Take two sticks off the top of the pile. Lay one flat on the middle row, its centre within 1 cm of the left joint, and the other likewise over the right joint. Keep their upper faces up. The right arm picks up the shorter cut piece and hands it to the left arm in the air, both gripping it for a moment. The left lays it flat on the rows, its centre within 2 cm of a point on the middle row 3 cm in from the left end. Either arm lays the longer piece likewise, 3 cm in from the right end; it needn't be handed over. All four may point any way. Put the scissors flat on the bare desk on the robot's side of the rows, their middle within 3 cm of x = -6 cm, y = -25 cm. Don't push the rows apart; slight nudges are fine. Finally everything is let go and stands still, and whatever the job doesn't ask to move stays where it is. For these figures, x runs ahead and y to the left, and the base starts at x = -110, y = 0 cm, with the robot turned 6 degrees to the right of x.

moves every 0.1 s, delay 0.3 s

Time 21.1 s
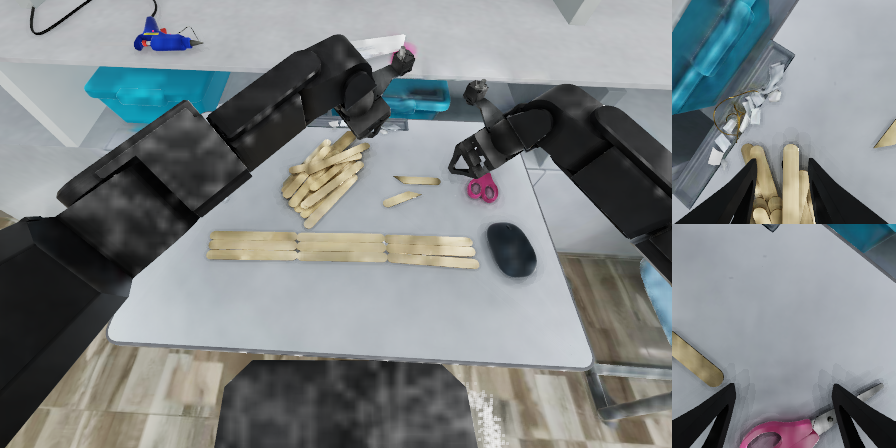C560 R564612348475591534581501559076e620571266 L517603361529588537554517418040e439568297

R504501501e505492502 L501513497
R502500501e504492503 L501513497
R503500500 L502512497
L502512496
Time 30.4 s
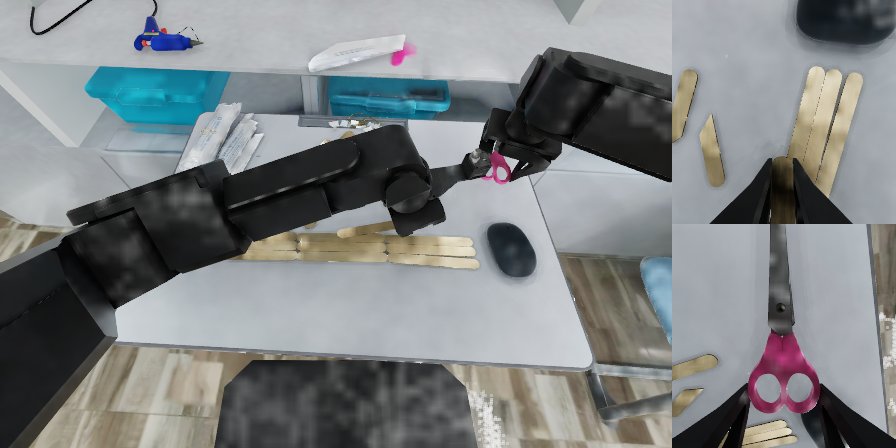C560 R571604333500600500592500461052e620543285 L537607310542590511522501402015e440574293

L503514492499502502500
L502509497
L502510497
L502513496
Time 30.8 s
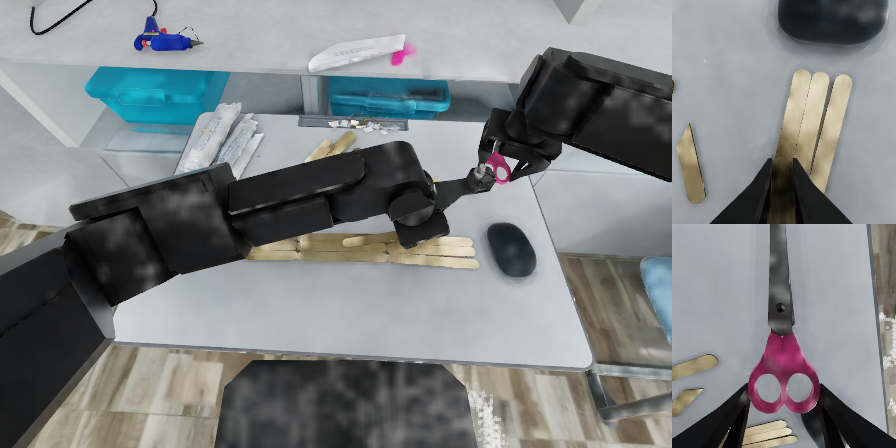C560 R571604333500600500592500461052e620543285 L539610307544589509519501402015e440573293

L502512496e503496504
L501510495e503495504
L500508496499502502500
L500505499
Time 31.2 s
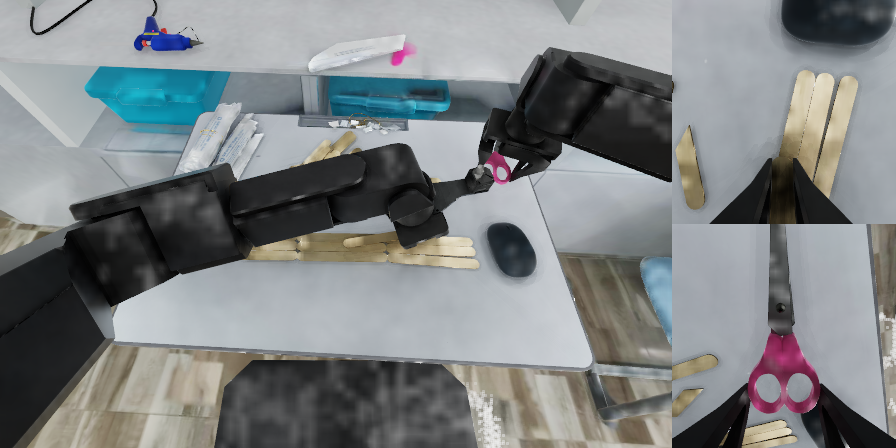C560 R571604333500600500592500461052e620543285 L540611308544589510520501402015e440573294

L500506498
L500505498
L500505498
L500505498
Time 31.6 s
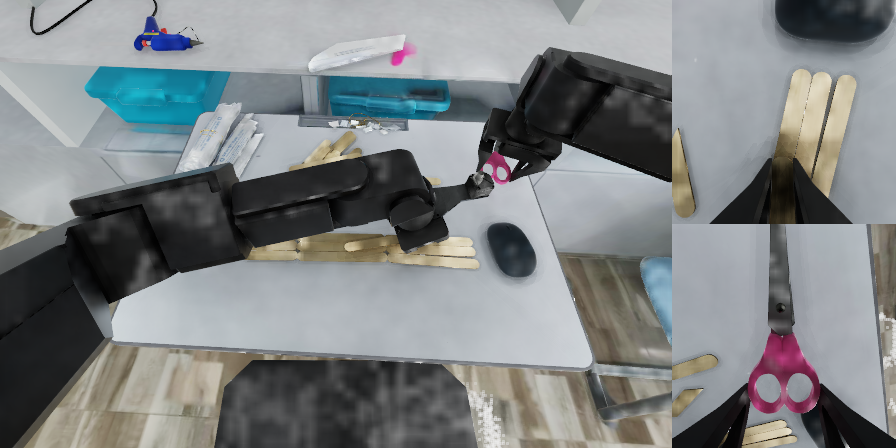C560 R571604333500600500592500461052e620543285 L540613307544589509519501402015e441573294

L500505497
L501503498
L501502498
hold
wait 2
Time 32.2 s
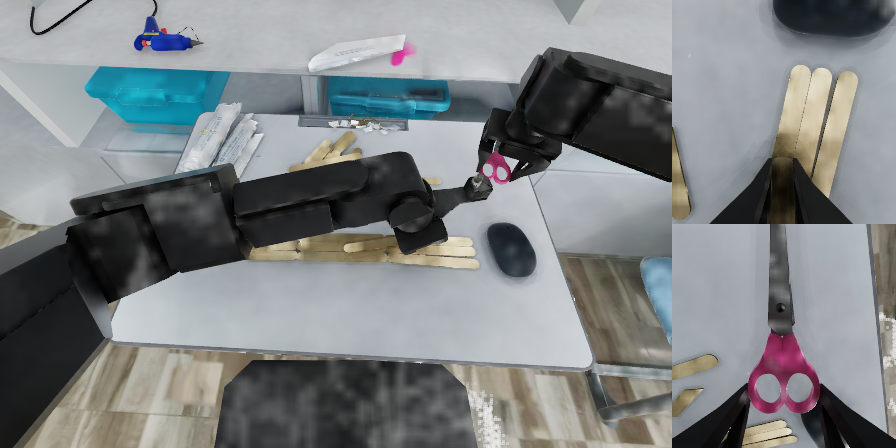C560 R571604333500600500592500461052e620543285 L540614307543590509519500402015e441573294

hold
L500500500500500500514
L500500500500500500513
L500500500500500500508
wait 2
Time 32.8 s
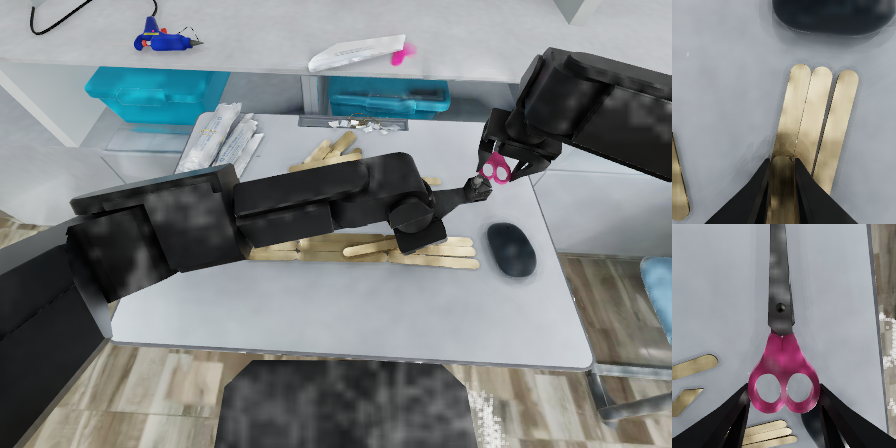C560 R571604333500600500592500461052e620543285 L540615307543590508519500402019e441572294

hold
L500497500
L500494500
L499479501
Re500490503 L498466502
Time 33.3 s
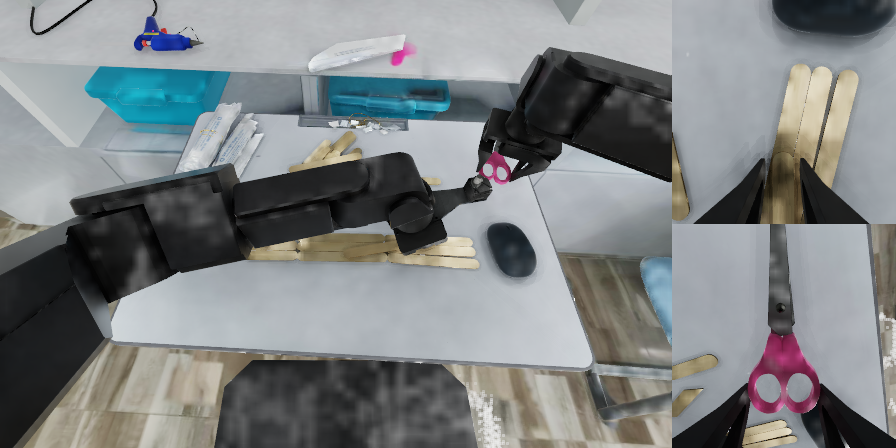C560 R571604333500600500592500461052e620543285 L540615306543590508519500402027e441572294

Re500488504 L502469502
R499494496501493499490 L491478511502499498500e488482508
R494492492503489500490 L477486516500498500500e478479507
R491497484501487500490 L467487524503497502500
